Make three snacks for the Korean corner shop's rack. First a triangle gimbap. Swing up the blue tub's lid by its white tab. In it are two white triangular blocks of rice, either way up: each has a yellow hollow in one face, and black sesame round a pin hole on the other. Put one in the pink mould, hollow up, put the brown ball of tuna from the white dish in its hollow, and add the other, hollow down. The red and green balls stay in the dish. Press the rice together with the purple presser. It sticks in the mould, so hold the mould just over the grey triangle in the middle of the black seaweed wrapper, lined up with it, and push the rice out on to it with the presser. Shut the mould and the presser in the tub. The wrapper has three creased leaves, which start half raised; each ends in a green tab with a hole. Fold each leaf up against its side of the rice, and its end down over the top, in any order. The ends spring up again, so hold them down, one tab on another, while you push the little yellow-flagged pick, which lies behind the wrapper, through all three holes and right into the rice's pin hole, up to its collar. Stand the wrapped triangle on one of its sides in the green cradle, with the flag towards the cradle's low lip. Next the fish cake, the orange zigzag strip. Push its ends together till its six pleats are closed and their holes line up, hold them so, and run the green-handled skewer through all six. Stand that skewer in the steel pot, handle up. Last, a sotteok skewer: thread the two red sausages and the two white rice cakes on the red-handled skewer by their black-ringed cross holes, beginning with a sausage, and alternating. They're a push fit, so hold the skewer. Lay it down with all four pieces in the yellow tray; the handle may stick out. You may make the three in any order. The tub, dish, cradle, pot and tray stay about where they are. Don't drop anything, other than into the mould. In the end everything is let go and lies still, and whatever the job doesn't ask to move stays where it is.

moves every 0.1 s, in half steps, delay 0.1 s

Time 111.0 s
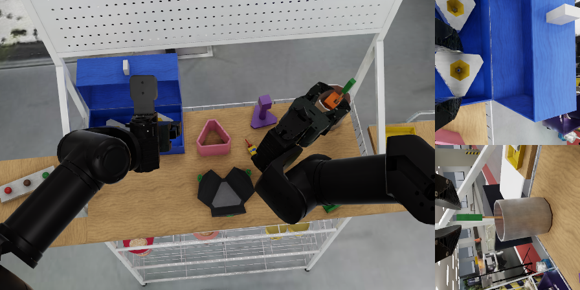C565 R566711378562539568430488571025e579643294 L470738375502579562600498500058e425669268

R457474459 L563466493509522495490
R457476455 L569466494511524493490
R459476457 L563470495509524493490e498508498
R477486477 L563470495509522493490e502508498
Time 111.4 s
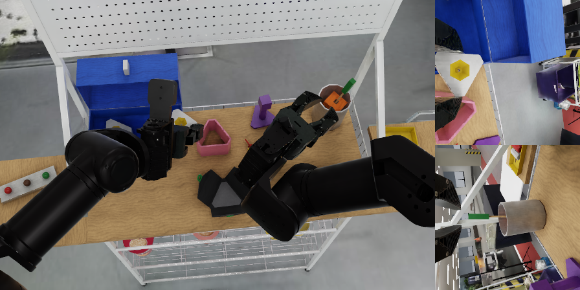C565 R557706369562539568430488570025e575638294 L483734373516575564598494482058e424669267

R491494495 L563472493509520493490
L559472495509520495490
L545478497506516497490
L532488500506510497490
